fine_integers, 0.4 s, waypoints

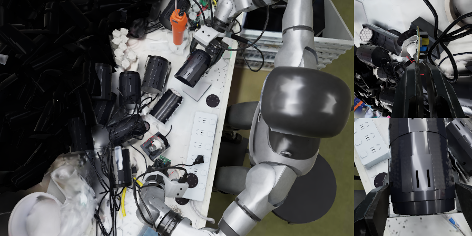R 228 -199 136, 23 69 -69, 92 -39 -8, 69. L 266 142 115, 12 -58 -81, 23 81 -54, 7. Camera 190 208 1061, 6 -22 -97, -96 -27 0
22812,-19900,13637,-21118,-13478,-8296,6859,26590,14202,11521,2703,28088,-8755,685

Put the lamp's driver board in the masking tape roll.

22819,-19916,13644,-21136,-13481,-8303,5792,25908,16542,10090,2423,28151,-9209,0
